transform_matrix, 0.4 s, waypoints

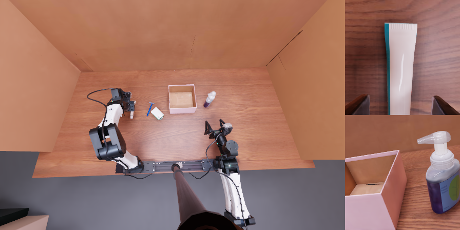R 239 -215 168, 97 18 -13, 15 -97 -21, 91. L 404 325 63, 39 -2 -92, -2 -100 2, 44. Camera 36 39 894, 33 -1 -94, -3 -100 0
right matrix: 0.167 0.148 0.975 0.239 -0.186 -0.966 0.179 -0.215 0.968 -0.211 -0.134 0.168; gripper: 0.091
left matrix: 0.919 -0.019 0.395 0.404 -0.012 -1.000 -0.022 0.325 0.395 0.015 -0.918 0.063; gripper: 0.044

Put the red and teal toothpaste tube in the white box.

right matrix: 0.166 0.149 0.975 0.239 -0.186 -0.966 0.179 -0.215 0.968 -0.211 -0.133 0.168
left matrix: 0.925 -0.029 0.378 0.394 -0.030 -1.000 -0.003 0.325 0.378 -0.008 -0.926 0.010; gripper: 0.045
